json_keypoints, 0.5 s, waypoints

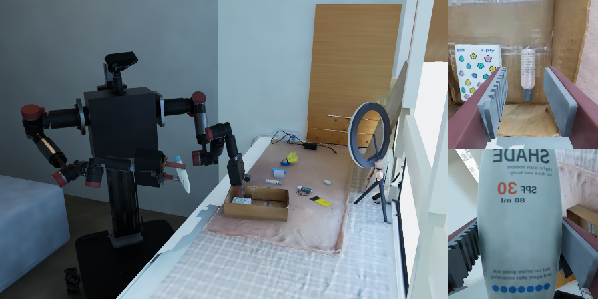R 675 77 299, 42 89 -15, -41 5 -91, 53. L 537 385 93, 11 18 -98, 83 -56 -1, 29. Base. Head 28 46. Camera 1875 -321 843, -85 40 -34, 42 91 0
{"right": {"points": [624.2, -30.2, 317.0, 690.0, 75.4, 332.8, 659.7, 78.9, 266.1]}, "left": {"points": [524.2, 364.0, 210.2, 557.2, 371.7, 92.5, 516.8, 398.7, 93.0]}, "base": [0.0, 0.0, 0.000], "head": [0.489, 0.801]}

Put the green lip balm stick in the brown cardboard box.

{"right": {"points": [624.4, -30.5, 317.0, 681.8, 76.1, 314.3, 668.4, 77.6, 284.9]}, "left": {"points": [525.1, 501.8, 359.6, 557.6, 489.9, 241.6, 517.2, 526.1, 239.3]}, "head": [0.488, 0.801]}
